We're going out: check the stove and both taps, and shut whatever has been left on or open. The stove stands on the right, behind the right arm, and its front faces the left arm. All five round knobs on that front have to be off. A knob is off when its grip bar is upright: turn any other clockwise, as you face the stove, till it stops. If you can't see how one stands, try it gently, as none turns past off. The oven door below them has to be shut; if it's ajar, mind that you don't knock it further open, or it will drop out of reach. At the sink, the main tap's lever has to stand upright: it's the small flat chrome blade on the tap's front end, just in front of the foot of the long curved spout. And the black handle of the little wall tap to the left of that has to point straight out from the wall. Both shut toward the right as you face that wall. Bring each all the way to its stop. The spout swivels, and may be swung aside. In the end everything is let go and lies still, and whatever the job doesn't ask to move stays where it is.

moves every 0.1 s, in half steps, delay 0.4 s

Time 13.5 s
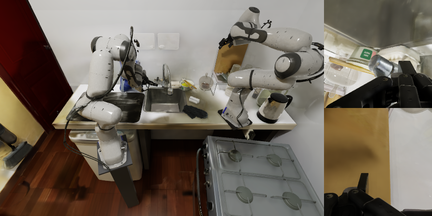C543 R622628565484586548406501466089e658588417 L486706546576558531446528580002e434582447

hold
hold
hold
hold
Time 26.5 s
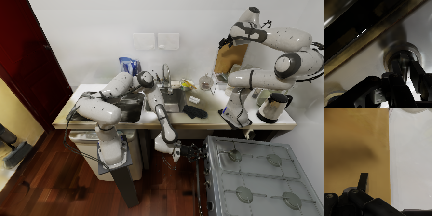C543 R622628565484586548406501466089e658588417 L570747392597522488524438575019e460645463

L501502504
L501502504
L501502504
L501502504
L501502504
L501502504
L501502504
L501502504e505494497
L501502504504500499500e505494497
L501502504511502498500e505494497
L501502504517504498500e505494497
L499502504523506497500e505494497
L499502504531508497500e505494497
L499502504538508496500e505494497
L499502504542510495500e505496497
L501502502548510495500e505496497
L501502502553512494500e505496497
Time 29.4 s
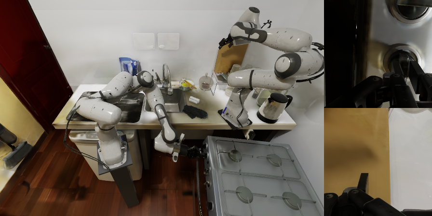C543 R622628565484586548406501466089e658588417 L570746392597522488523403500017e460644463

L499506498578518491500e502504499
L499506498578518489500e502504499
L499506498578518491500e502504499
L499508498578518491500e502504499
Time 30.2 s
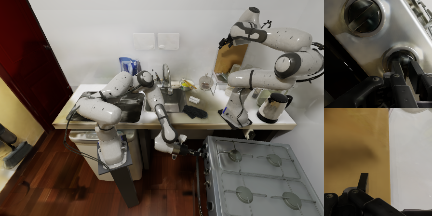C543 R622628565484586548406501466089e658588417 L570746392597522488508427433017e460644463

L497508497570516491500e502506499
L497510497567514493500e502506499
L497510497563514492500e502506499
L499510498561514494500e502506499
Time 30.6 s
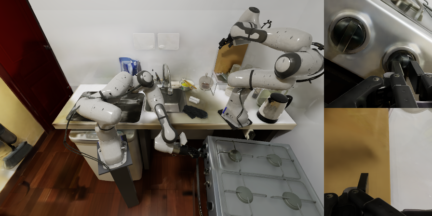C543 R622628565484586548406501466089e658588417 L570746392597522488499454411017e460644463

L499510498557512495500e502506499
L499510498553512494500e502508499
L498510500548510495500e502508499
L498510500544510496500e502508499
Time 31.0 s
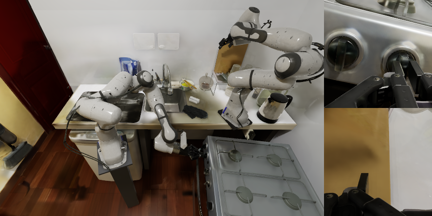C543 R622628565484586548406501466089e658588417 L570745392597522488492482402016e459644463

L499510498540508495500e502508499
L499510498534506496500e502508499
L500508498528506496500e502508499
L500508498521504497500e502508499
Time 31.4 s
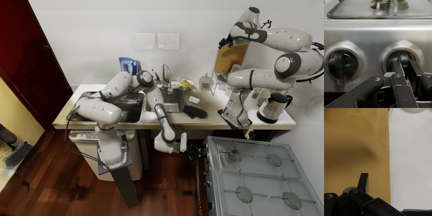C543 R622628565484586548406501466089e658588417 L570745392597522488487504401015e459644463

L500508498517504498500e502508499
L500508498515502497500
L500508498513502497500
L500508498513502499500
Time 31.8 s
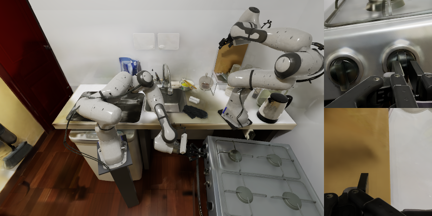C543 R622628565484586548406501466089e658588417 L570746392597523488484516403016e459644463

L500508498513502499500
L500508498513502499500
L500508498513502499500
L500508498513502499500
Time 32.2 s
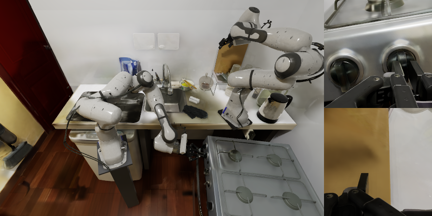C543 R622628565484586548406501466089e658588417 L570746392597523488484517403016e459644463

L500508498513502499500
L500508498513502499500
L500508498511502498500
L500508498511502498500
L500508498511502498500
L500508498511502498500
L484504500511502498508
L467500503511502498508
L446496502509500498516
L432488503502500499509
L437484489484494500510e464496521
L451480474465490500500e469510518
L467480447434482503500
L483486424409474504500
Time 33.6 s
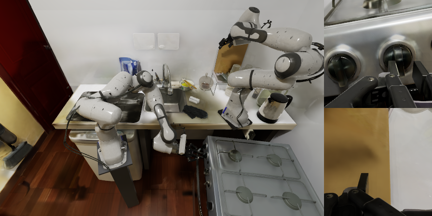C543 R622628565484586548406501466089e658588417 L567747391596524487483517403029e458644464

L492488410392468506500e491586496
L497492405385464508500e493598488
L499494414393466510500
L503496423403468510500
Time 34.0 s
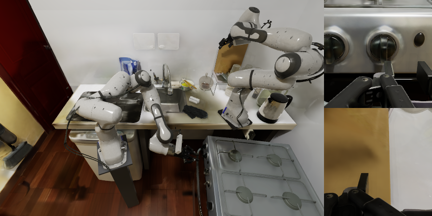C543 R622628565484586548406501466089e658588417 L561746386596526486487494401035e455646465

L506494448427474506500e513548480
L509496471448478504500e523522481
L510496490471486501500
L510494500488492499500
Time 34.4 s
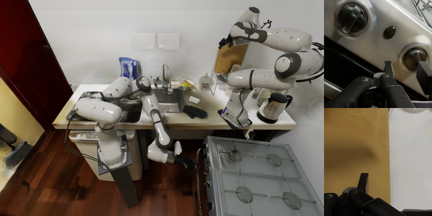C543 R622628565484586548406501466089e658588417 L559746371596524485502441419035e455658464

L508492508497494497500
L508490510501496496500
L506488510501496496500
L504488509503496497500
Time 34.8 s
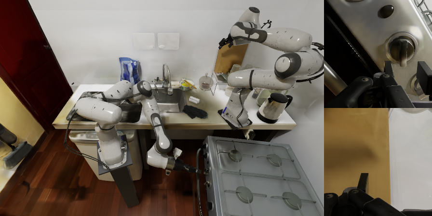C543 R622628565484586548406501466089e658588417 L559747364596524486511421439035e456664462

L503490507
L501492502
L498492500
L498494500
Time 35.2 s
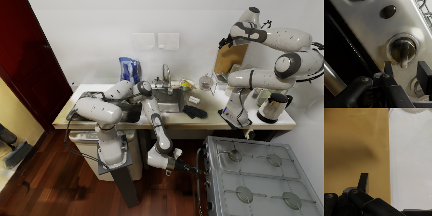C543 R622628565484586548406501466089e658588417 L560747364596524487512420441035e457664461

L496496501
L496496501
L496498501
hold
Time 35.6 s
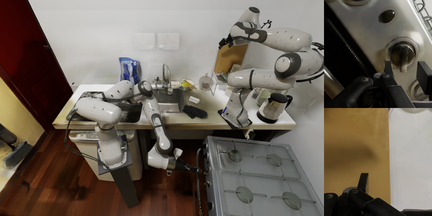C543 R622628565484586548406501466089e658588417 L561746365597523489512421440035e457663461

hold
hold
hold
hold
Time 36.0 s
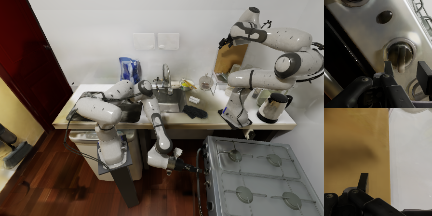C543 R622628565484586548406501466089e658588417 L560745365597523488511421440035e458662461

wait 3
L512506501
L525508500
L535510498e549476474
L545512494e564466463
L544508488
L539504482501506496500
L530502486501504496480e562450463
L520502492500504498480e553450467
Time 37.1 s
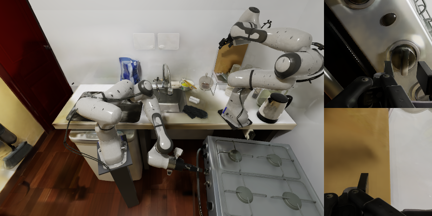C543 R622628565484586548406501466089e658588417 L562746366597524490513421441035e459661460

L513504495502504500482
L509502496502504500492
L506504499
L504506501
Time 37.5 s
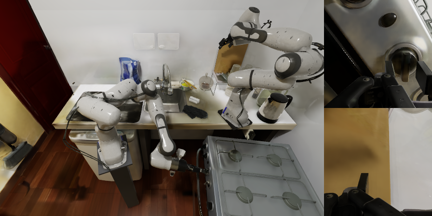C543 R622628565484586548406501466089e658588417 L566747365597523490512420441028e466657457

L502508499
L502508499
L502508499
L502508499
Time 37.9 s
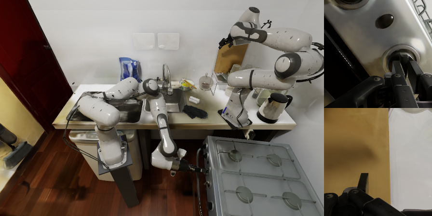C543 R622628565484586548406501466089e658588417 L567746364597523489512420441015e469653455

L502508499
L502508499
L502508499
L502508499
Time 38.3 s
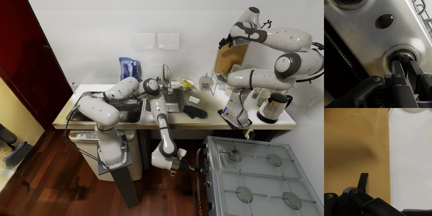C543 R622628565484586548406501466089e658588417 L567746364597522488511420440015e470652454

L502506500
L502506500502500500500e500506498
L502506500510502500500e500506498
L502506500519504498500e500506498
L502506500534508496500e500506498
L502506500546510494500e500506500
L502504500557512493500e500506500
L502504500563514492500e498506500
L501502502570516491500e498506501
L501502502574516490500e498506501
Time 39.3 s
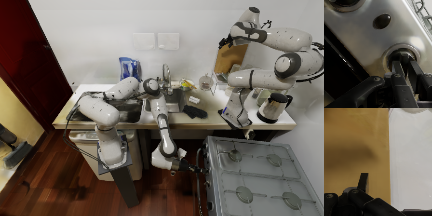C543 R622628565484586548406501466089e658588417 L567746364597522488509426434015e471652454

L501502502576518491500e498506501
L501500502578518491500e498506501
L501500502576516491500e497506503
L501500502574516490500e497504503
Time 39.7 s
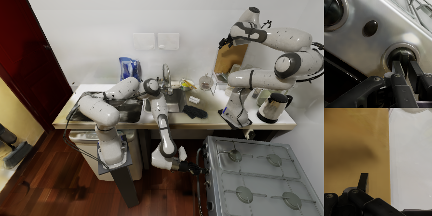C543 R622628565484586548406501466089e658588417 L567747364597522488501448414016e471652453

L502500500570516491500e497504503
L502498500563514492500e497504503
L502498500555512492500e497504503
L502498500545510494500e497504503
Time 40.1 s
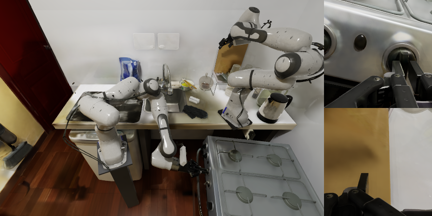C543 R622628565484586548406501466089e658588417 L567747364597522488492482402016e471652453

L502498500534508496500e497504503
L504498501523504497500e497504503
L504496501515504497500
L504496501513502499500
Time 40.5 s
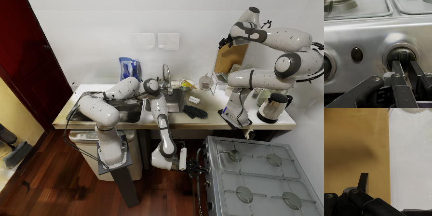C543 R622628565484586548406501466089e658588417 L567747364597523488485510402016e471652453

L504496501511502498500
L504496501511502498500
L504496501511502498500
L504496501511502498500
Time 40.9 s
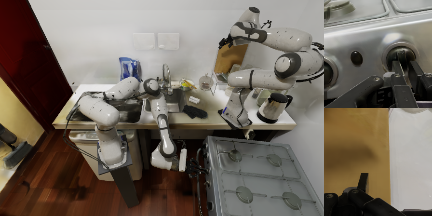C543 R622628565484586548406501466089e658588417 L566747364597523488484518403016e471652453

L504496501509502498500
L504496501509502498500
L504496501509502498500
L504496501509502498500
L506496501509502498500
L506496501507502497500
L506496501506502499500
L485492503506500499509
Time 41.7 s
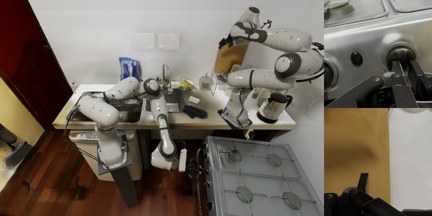C543 R622628565484586548406501466089e658588417 L566747364597523488484519403016e471652453

L466488504506500499509
L446482502500500500517
L431474496492498500509e479480522
L437470469462492504509e477502519
